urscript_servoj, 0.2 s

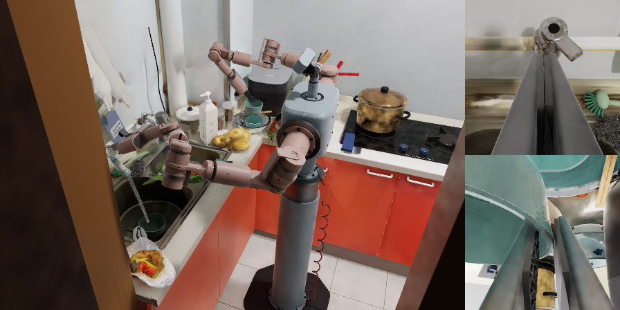R joints -2 71 24 -33 58 139 -22, 404 -468 376, -58 -24 -77, 45 -89 -6, 8. L joints -23 60 35 -96 -39 50 -97, 734 316 459, 87 0 -49, 0 -100 0, 0. Camera -250 1457 1394, 31 -77 -56, -93 -37 0
servoj([-0.0269, 1.2359, 0.4138, -0.5753, 1.0180, 2.4337, -0.3887]) # right
rq_move(230) # right
servoj([-0.4038, 1.0433, 0.6042, -1.6796, -0.6813, 0.8698, -1.6849]) # left
rq_move(255) # left

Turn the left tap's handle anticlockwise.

servoj([-0.0334, 1.2105, 0.3731, -0.5351, 0.9760, 2.3785, -0.4825]) # right
rq_move(255) # right
servoj([-0.3849, 1.0402, 0.5763, -1.6780, -0.6802, 0.8828, -1.6672]) # left
